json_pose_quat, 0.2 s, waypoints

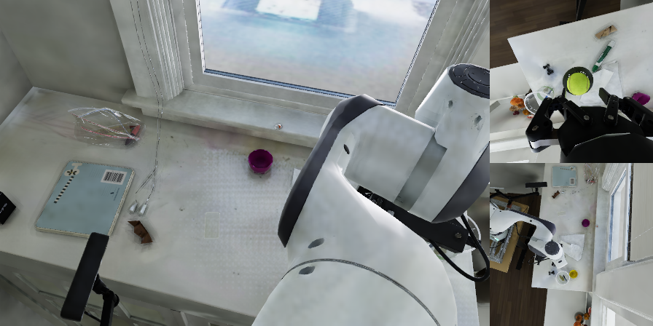R 539 -83 139, 3 0 -100, -1 100 0, 80. Camera 124 8 761, 54 25 -80, 44 -90 1
{"arm": {"position": [0.539, -0.083, 0.139], "rotation": [0.015, -0.007, 1.000, 0.001], "gripper": 0.080}}

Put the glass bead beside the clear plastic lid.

{"arm": {"position": [0.561, -0.047, 0.178], "rotation": [0.009, 0.001, 1.000, 0.004], "gripper": 0.074}}
